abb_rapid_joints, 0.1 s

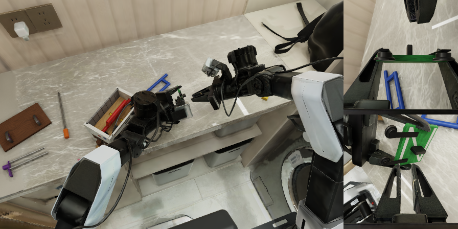R joints 4 116 -80 12 43 -28, 444 -189 106, 40 72 -58, 78 -59 -20, 15. L joints -43 148 -111 -24 -15 60, 476 -153 79, 50 -82 -28, -64 -13 -76, 66. Camera 81 10 675, 49 -16 -85, -31 -95 0
T_ROB_R: MoveAbsJ [3.7,115.6,-79.8,12.3,43.2,-27.9], vmax, fine, tool0;
T_ROB_R: g_MoveTo 15.1;
T_ROB_L: MoveAbsJ [-43.2,148.3,-111.2,-24.2,-14.7,60.3], vmax, fine, tool0;
T_ROB_L: g_MoveTo 65.6;

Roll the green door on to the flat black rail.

T_ROB_R: MoveAbsJ [2.4,117.6,-81.8,13.0,45.7,-38.0], vmax, fine, tool0;
T_ROB_R: g_MoveTo 14.8;
T_ROB_L: MoveAbsJ [-43.0,148.1,-111.1,-24.2,-14.9,60.4], vmax, fine, tool0;
T_ROB_L: g_MoveTo 24.5;
